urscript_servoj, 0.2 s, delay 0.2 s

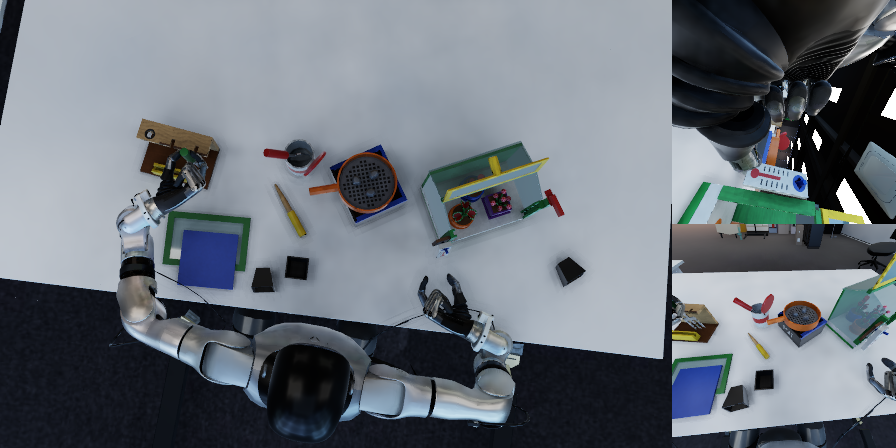R joints -11 -85 81 10 -85 80 -80, 219 -207 62, 95 29 7, 29 -96 3, 36, tips -13 -72 135, -13 -121 132, 0 -81 80, 14 -82 76, 29 -85 72. L joints -13 67 -31 34 100 42 65, 350 306 152, 97 15 19, 15 -99 0, 14, tips -5 78 131, -9 106 130, -1 80 80, 14 84 74, 31 84 74. Camera 85 -33 1461, 14 3 -99, 20 -98 0
servoj([-0.1900, -1.4900, 1.4138, 0.1676, -1.4817, 1.3930, -1.3901]) # right
rq_move(156) # right
set_thumb([-0.013, -0.072, 0.135]) # right
set_index([-0.013, -0.121, 0.132]) # right
set_middle([0.000, -0.081, 0.080]) # right
set_ring([0.014, -0.082, 0.076]) # right
set_little([0.029, -0.085, 0.072]) # right
servoj([-0.2269, 1.1690, -0.5485, 0.5886, 1.7430, 0.7374, 1.1343]) # left
rq_move(213) # left
set_thumb([-0.005, 0.078, 0.131]) # left
set_index([-0.009, 0.106, 0.130]) # left
set_middle([-0.001, 0.080, 0.080]) # left
set_ring([0.014, 0.084, 0.074]) # left
set_little([0.031, 0.084, 0.074]) # left

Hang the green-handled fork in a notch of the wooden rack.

rq_move(143) # right
set_index([-0.013, -0.120, 0.132]) # right
servoj([-0.2497, 1.1079, -0.5550, 0.6622, 1.7634, 0.7936, 1.1679]) # left
rq_move(255) # left
